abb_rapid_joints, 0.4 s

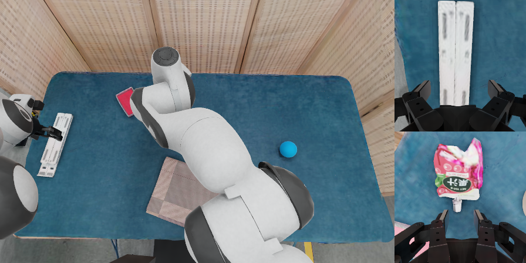R joints 32 55 -4 -71 9 135 21, 685 149 71, 12 12 -99, -65 -74 -17, 38. L joints 7 32 27 -116 -23 143 3, 495 582 70, 0 0 -100, 2 -100 0, 85. Camera 249 -6 873, 37 3 -93, 8 -100 0
T_ROB_R: MoveAbsJ [32.4,54.9,-4.0,-71.4,8.5,135.2,21.1], vmax, fine, tool0;
T_ROB_R: g_MoveTo 38.1;
T_ROB_L: MoveAbsJ [7.3,31.6,26.8,-116.3,-23.1,142.6,3.1], vmax, fine, tool0;
T_ROB_L: g_MoveTo 85.0;

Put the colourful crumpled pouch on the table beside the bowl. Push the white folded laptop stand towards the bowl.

T_ROB_R: MoveAbsJ [32.1,57.2,-3.9,-67.1,8.5,133.2,21.6], vmax, fine, tool0;
T_ROB_R: g_MoveTo 37.9;
